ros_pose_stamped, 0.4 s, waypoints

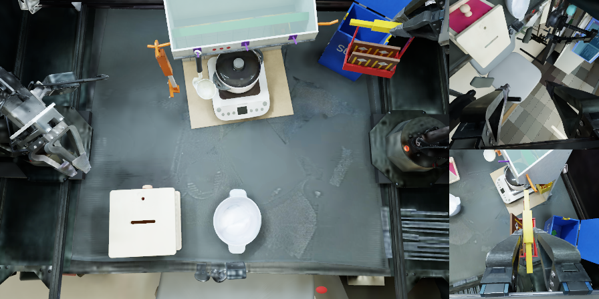R 156 -289 345, 13 61 -78, 96 -27 -6, 14. L -102 270 307, -58 -60 -55, 2 -68 73, 54. Camera -177 14 870, 20 0 -98, 2 -100 0
right_pose: {position: {x: 0.1557, y: -0.2887, z: 0.3452}, orientation: {x: -0.758, y: -0.560, z: -0.249, w: 0.221}}
right_gripper: {position: 0.0138}
left_pose: {position: {x: -0.1021, y: 0.2697, z: 0.3069}, orientation: {x: 0.872, y: -0.114, z: -0.283, w: 0.384}}
left_gripper: {position: 0.0542}

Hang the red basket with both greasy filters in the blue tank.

right_pose: {position: {x: 0.2615, y: -0.3366, z: 0.3310}, orientation: {x: -0.792, y: -0.455, z: -0.354, w: 0.203}}
right_gripper: {position: 0.0000}
left_pose: {position: {x: -0.1021, y: 0.2698, z: 0.3070}, orientation: {x: 0.872, y: -0.114, z: -0.283, w: 0.383}}
left_gripper: {position: 0.0548}
